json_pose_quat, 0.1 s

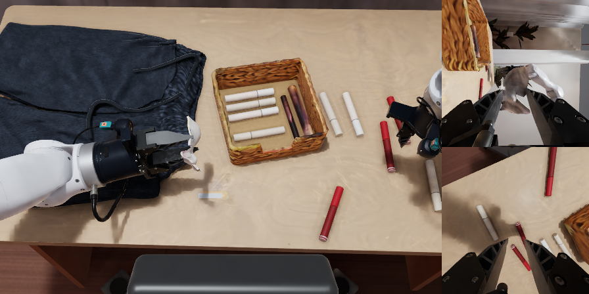R 423 -327 96, 6 4 -100, 40 92 6, 27. L 392 63 154, 14 -98 13, -1 13 99, 38. Camera 8 3 851, 48 1 -88, 0 -100 -1
{"right": {"position": [0.423, -0.327, 0.096], "rotation": [0.023, 0.203, 0.979, 0.026], "gripper": 0.027}, "left": {"position": [0.392, 0.063, 0.154], "rotation": [0.750, 0.657, 0.047, 0.050], "gripper": 0.038}}

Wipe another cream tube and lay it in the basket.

{"right": {"position": [0.408, -0.356, 0.092], "rotation": [0.016, 0.153, 0.988, 0.021], "gripper": 0.028}, "left": {"rotation": [0.750, 0.658, 0.048, 0.050], "gripper": 0.000}}
